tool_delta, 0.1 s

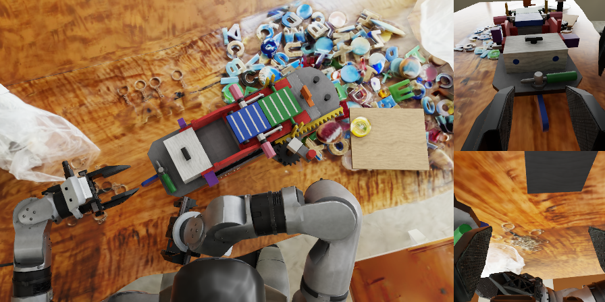R -102 754 29, -46 88 9, -23 -2 -97, 80. L -181 732 115, 90 18 40, 40 6 -92, 40. Camera 846, 0 97 23, 100 0 0

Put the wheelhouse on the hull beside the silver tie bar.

R501508500498497494501 L491497499502497495501
